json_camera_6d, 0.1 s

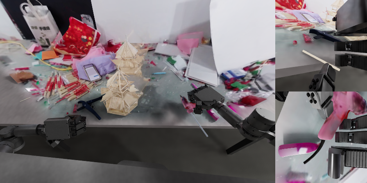R 339 83 761, 0 63 77, -17 76 -63, 23, tips -60 -75 128, -67 -110 133, -37 -114 121, -6 -90 64. L -332 184 728, -1 4 100, 89 -45 3, 13, tips -58 95 114, -55 110 110, -31 134 120, -11 105 32. Base. Head 5 50. Camera 679, -1 -64 -77
{"right": {"position": [0.339, 0.083, 0.761], "rotation": [0.986, 0.126, -0.107, -0.165, 0.763, -0.625], "gripper": 0.023, "thumb": [-0.060, -0.075, 0.128], "index": [-0.067, -0.110, 0.133], "middle": [-0.037, -0.114, 0.121], "ring": [-0.006, -0.090, 0.064]}, "left": {"position": [-0.332, 0.184, 0.728], "rotation": [-0.449, -0.893, 0.032, 0.894, -0.448, 0.029], "gripper": 0.013, "thumb": [-0.058, 0.095, 0.114], "index": [-0.055, 0.110, 0.110], "middle": [-0.031, 0.134, 0.120], "ring": [-0.011, 0.105, 0.032]}, "base": [0.000, 0.000, 0.000], "head": [0.088, 0.872]}

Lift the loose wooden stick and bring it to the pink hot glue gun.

{"right": {"position": [0.339, 0.084, 0.761], "rotation": [0.986, 0.127, -0.107, -0.166, 0.762, -0.626], "gripper": 0.010, "thumb": [-0.059, -0.075, 0.129], "index": [-0.067, -0.110, 0.133], "middle": [-0.037, -0.114, 0.121], "ring": [-0.006, -0.090, 0.064]}, "left": {"position": [-0.333, 0.185, 0.730], "rotation": [-0.448, -0.893, 0.031, 0.894, -0.447, 0.032], "gripper": 0.015, "thumb": [-0.058, 0.095, 0.114], "index": [-0.055, 0.110, 0.110], "middle": [-0.031, 0.133, 0.120], "ring": [-0.011, 0.105, 0.032]}, "base": [0.000, 0.000, 0.000], "head": [0.087, 0.871]}
